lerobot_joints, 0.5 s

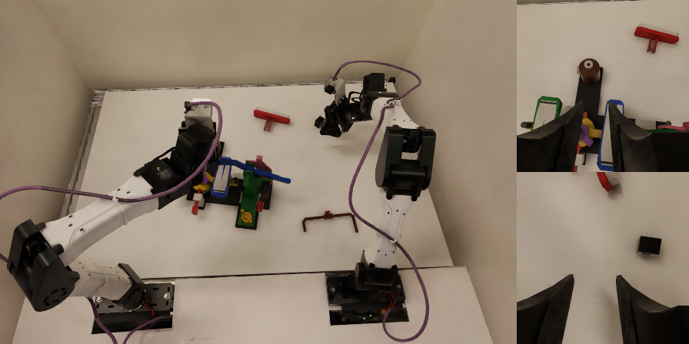R joints -7 123 96 -36 -46 -46, 493 -258 92, 39 69 -61, 81 -57 -12, 44. L joints -45 77 61 -12 -38 -18, 342 97 249, 93 -7 -36, -8 -100 0, 26. Camera -169 -24 945, 51 -1 -86, -4 -100 -1
{"right_j1.pos": -6.8, "right_j2.pos": 123.2, "right_j3.pos": 96.2, "right_j4.pos": -36.2, "right_j5.pos": -46.5, "right_j6.pos": -46.2, "right_grip.pos": 53, "left_j1.pos": -45.5, "left_j2.pos": 77.2, "left_j3.pos": 61.5, "left_j4.pos": -12.0, "left_j5.pos": -37.6, "left_j6.pos": -17.9, "left_grip.pos": 32}

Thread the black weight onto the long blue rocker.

{"right_j1.pos": -7.4, "right_j2.pos": 130.7, "right_j3.pos": 105.9, "right_j4.pos": -35.9, "right_j5.pos": -38.3, "right_j6.pos": -45.7, "right_grip.pos": 53, "left_j1.pos": -41.8, "left_j2.pos": 76.6, "left_j3.pos": 59.7, "left_j4.pos": -12.7, "left_j5.pos": -35.4, "left_j6.pos": -16.3, "left_grip.pos": 33}
